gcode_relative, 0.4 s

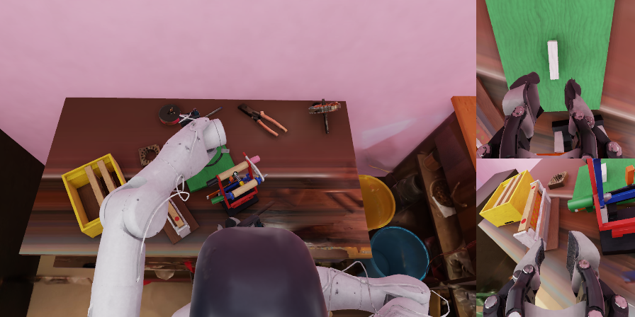R 341 42 127, 72 67 -17, 56 -72 -41, 28. L 615 118 92, 32 12 -94, 36 -93 0, 29. Camera 78 14 1111, 45 -2 -90, -1 -100 1

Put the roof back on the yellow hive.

T1 G91 G1 X0.0 Y0.0 Z0.0 A0.0 B0.0 C0.0 S28.1
T2 G91 G1 X2.7 Y0.5 Z-7.9 A-0.2 B-0.1 C1.8 S28.4
